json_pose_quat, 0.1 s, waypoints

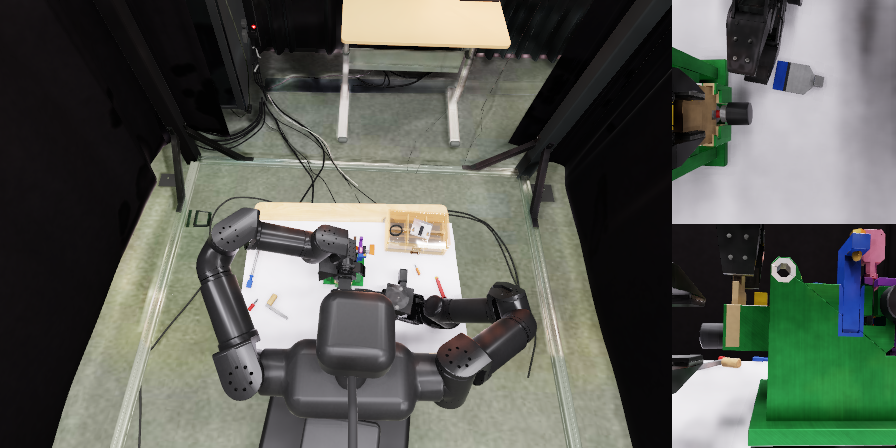R 294 -33 73, 20 98 0, 1 0 -100, 35. L 332 14 135, 1 0 -100, 3 100 0, 23. Camera -88 36 1337, 46 1 -89, 3 -100 1
{"right": {"position": [0.294, -0.033, 0.073], "rotation": [0.703, -0.704, 0.068, -0.073], "gripper": 0.035}, "left": {"position": [0.332, 0.014, 0.135], "rotation": [0.004, 0.015, 1.000, 0.001], "gripper": 0.023}}

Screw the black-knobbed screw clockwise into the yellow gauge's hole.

{"right": {"position": [0.295, -0.033, 0.073], "rotation": [0.703, -0.704, 0.069, -0.072], "gripper": 0.037}, "left": {"position": [0.332, 0.013, 0.130], "rotation": [0.003, 0.016, 1.000, 0.002], "gripper": 0.000}}
